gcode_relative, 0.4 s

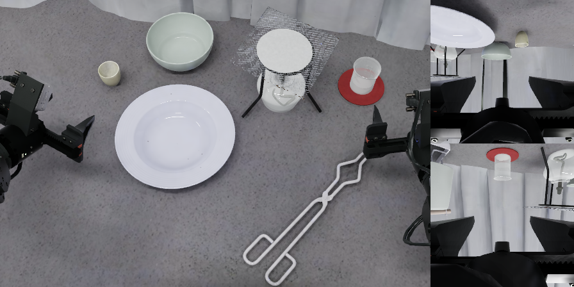R 463 -274 157, 95 10 -29, -10 99 0, 89. L 482 274 152, 78 -47 -42, 51 86 0, 90. Camera 3 -3 877, 49 4 -87, 0 -100 -4

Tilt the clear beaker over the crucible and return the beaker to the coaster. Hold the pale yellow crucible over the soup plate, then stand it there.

T1 G91 G1 X31.4 Y1.4 Z-24.6 A-0.1 B1.3 C1.2 S89.0
T2 G91 G1 X37.4 Y3.6 Z-24.4 A0.7 B1.1 C-2.3 S89.6
